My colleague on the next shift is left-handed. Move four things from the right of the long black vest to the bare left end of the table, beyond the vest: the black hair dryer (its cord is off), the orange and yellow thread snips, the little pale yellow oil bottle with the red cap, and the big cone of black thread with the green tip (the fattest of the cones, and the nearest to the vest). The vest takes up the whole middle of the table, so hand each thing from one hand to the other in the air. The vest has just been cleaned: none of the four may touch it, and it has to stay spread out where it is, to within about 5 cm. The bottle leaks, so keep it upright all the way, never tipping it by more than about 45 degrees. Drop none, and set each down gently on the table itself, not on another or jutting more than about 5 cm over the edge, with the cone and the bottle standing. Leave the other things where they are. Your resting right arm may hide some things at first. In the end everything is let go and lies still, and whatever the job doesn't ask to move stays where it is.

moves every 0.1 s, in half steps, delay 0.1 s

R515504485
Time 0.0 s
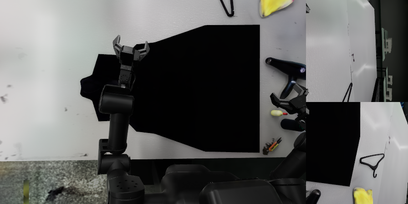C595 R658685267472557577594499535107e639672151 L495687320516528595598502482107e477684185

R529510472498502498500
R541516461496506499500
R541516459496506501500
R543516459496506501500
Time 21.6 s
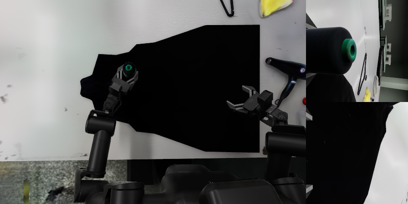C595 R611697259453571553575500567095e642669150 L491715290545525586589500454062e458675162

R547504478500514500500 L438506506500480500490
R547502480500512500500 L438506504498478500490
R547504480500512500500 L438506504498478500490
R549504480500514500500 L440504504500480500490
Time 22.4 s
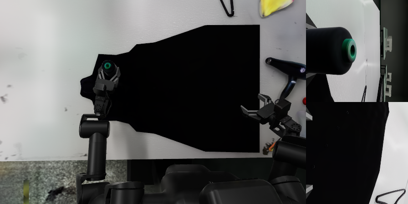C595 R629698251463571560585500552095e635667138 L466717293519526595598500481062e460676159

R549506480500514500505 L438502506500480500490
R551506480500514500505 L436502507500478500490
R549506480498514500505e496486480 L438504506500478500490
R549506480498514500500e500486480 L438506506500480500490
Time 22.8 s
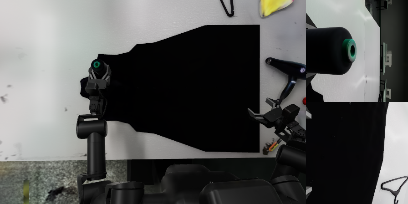C595 R639698248469570564590500544099e632666134 L454717294505526597600500495062e461677160

R553504479500514498500 L438504506500480500490
R551504480500514500500 L436504507500480500490
R549506478500514500500 L438504506500480498490
R549504480500514500500 L436504507500480498490
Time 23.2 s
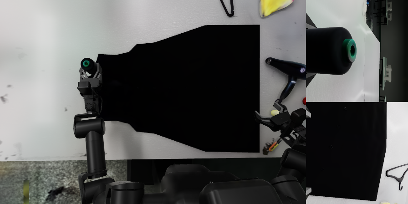C595 R649699244475571566594500535101e631664131 L442718295491526596600500509062e462678162

R549504480500514500500e503486485 L438502506500480500490
R549504480500514500500e509482484 L436504507500478500490
R553506477498514498500 L438504506500480500490
R551504480498514500500 L438504506500480500490
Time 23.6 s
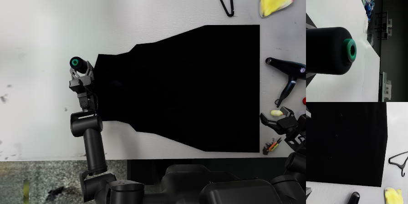C595 R658699240481570568596500526101e630662129 L430719297478526594597500523062e463679166

R549504480500514500500 L436504507500480500490
R549506480500514500500 L438504506500480500490
R549506480500514500505e504490491 L438502506500478500490
R549506482500514500505e508488490 L438502506500478500490
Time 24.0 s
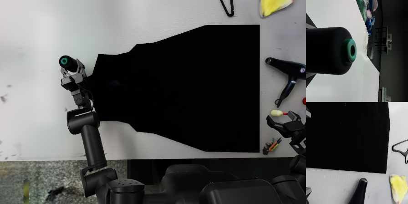C595 R668700237488571570599500517101e630662128 L417719298465526590593500537062e464680171

R551510480500514498500 L440504508498480500490e490498531
R547512480500514500500 L438504506498480500490e486496533
R547514480500514502500 L440502508500482500490
R547514482500514500500e507494496 L440504508502480500490
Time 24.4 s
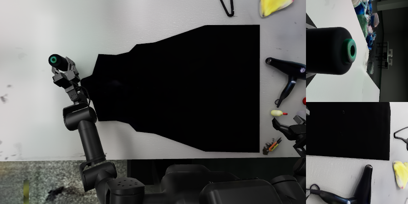C595 R679703232495571570600500507105e631661127 L404721299451527583586500551062e463680178

R547516482500514500500e509492494 L440514506500480500490
R545518481500512500500 L448524506500484500490
R528512488500508500500 L468518504500490500490
R521510492500506500500 L480522502500494500490
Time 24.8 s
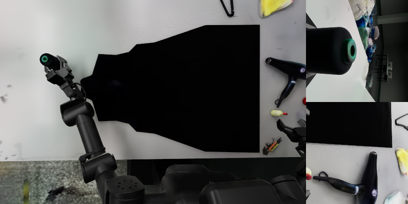C595 R686705229500571571600501499105e631660127 L395724300443526578580500560062e463679186

R523510491500508500500 L484526501500496502490
R525510491500508500500e509490494 L488532500498496500490
R519508492e511488492 L492524502
R516510491498504498500 L496518503
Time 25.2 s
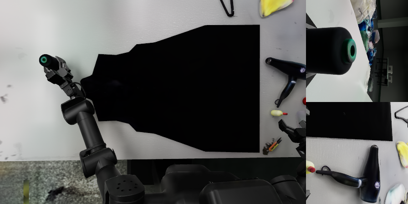C595 R690707228503570571600501494105e632660127 L392728300440526576578500562062e463679191

R515510493 L498516500500498500490
R511506496500504500500 L500514502
R509504496 L500514502
R510504498502504500500e509488494 L500512500
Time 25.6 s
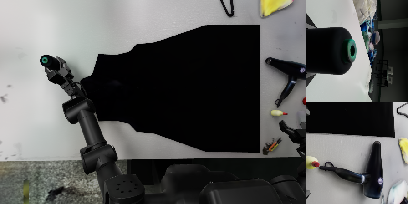C595 R693708227505571570600500492105e633659127 L391731300439526575578500563062e464678194

R511506496e511486492 L500510500
R509508492 L500510500
R505506495498502500500 L500508502
L500504500
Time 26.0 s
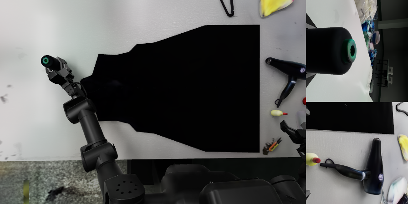C595 R695709226507571571600500490105e634658126 L391733300439526575578500563062e464678196

hold
hold
hold
L500508500
L500514500
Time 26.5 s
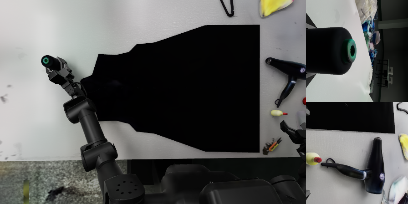C595 R695710226507571570599501490105e634658126 L391734300439526575578500563062e464677197

L500514500
L500510502
L500512502
L500516500
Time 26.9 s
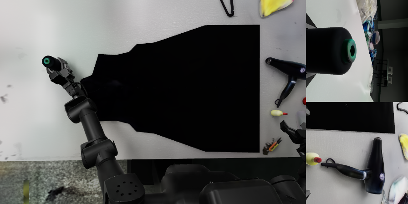C595 R695710226507571570599501490105e634658126 L391736300439525575578500563062e464677200

L500500500500500500490
L500500500
hold
hold
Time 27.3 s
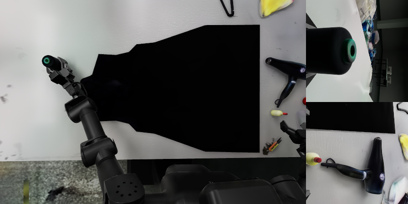C595 R695710226507571570599501490105e634658126 L391735301439525576578500563062e464676201

hold
hold
R511518506500500500478 L500502500500500500529
R521536512500500500478 L500502500500500500529
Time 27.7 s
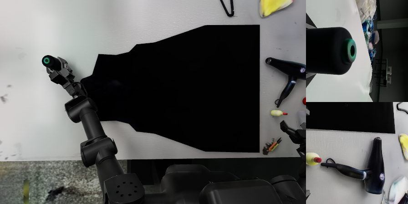C595 R695710226507571570599501490103e634658127 L391736301439525576578500563063e464676202

R516528507500500500482 L500502500500500500526
R510524510500500500470 L500500500500500500509
R511526514500500498474
R509528516500500500481
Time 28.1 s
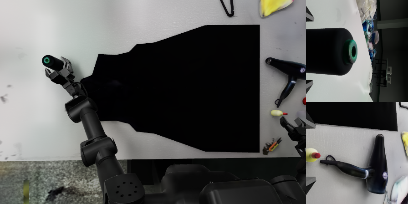C595 R698716228507571570599500490070e636660130 L391736301439525576578500563090e464676202

R507520513500500500495e514500509
R506514511500500500481e513496505
R504514507500500500482
R501514506500500500487
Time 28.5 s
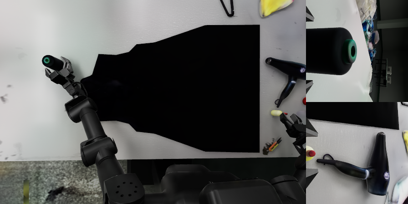C595 R699719231507571570599500490048e639660132 L391736301439525576578500563090e464676202

R502510508
R504508507
R503508505
R501508506
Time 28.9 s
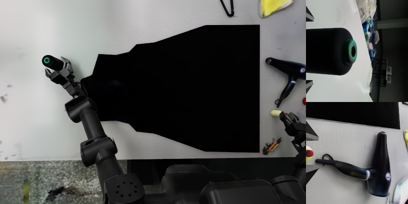C595 R699721233507571570599500490041e639661133 L391736301439525576578500563090e464676202

R503506504
R502502502
hold
hold
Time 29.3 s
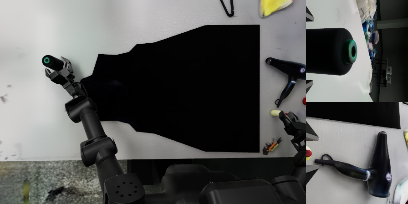C595 R699722234507571570599500490041e640661134 L391736301439525575578500563090e464676202

hold
R502502500500500500460
R502500500500500500460
R500500500500500500472
R500500500500500500486
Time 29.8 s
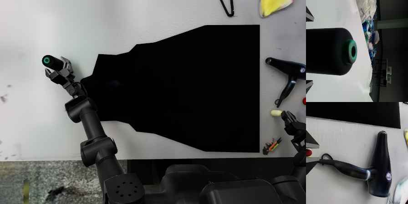C595 R700722233507571570599500490014e640661134 L391736301439525575578500563090e464676201

R500500500500500500486
R500500500500500500486
R498474500 L515484483
R494448501 L527468464
R471428510500490498490 L551448447502506502500
R448424516500482498490 L566434442502510502500
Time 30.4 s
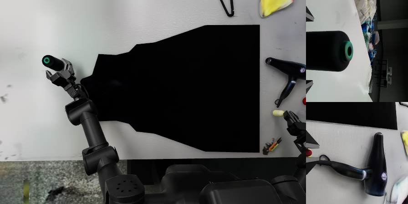C595 R698716234506571570600501491014e640660133 L395731297439525575578500563090e465679189

R448442514500482498490 L569438460500518500500
R459464510500486500490 L564448481500526500500e477486417
R467478507500490500490 L552456494500524502500e470482443
R461478510500488500490 L552466496498524502500
